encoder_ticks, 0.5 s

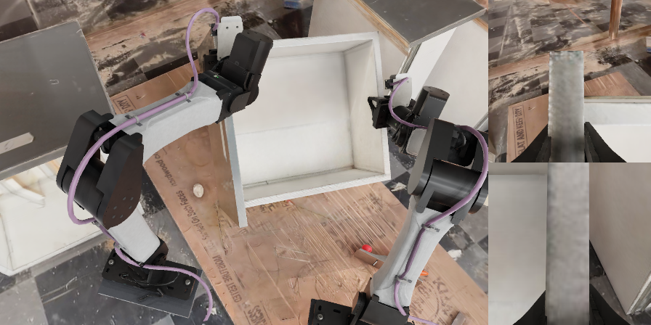R joints -7 125 71 25 -36 -10, 558 -201 238, 78 49 -38, 49 -86 -13, 18. L joints -23 90 68 -9 -50 -18, 442 185 417, 80 49 -34, 48 -87 -12, 18. Camera -153 -20 991, 50 12 -86, 24 -97 0
1963,3470,2860,2338,1638,1936,18,1789,3073,2821,1941,1478,1848,18

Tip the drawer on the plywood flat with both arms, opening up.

2030,3578,3176,2085,1709,1875,5,1944,3241,3022,1972,1618,1819,0
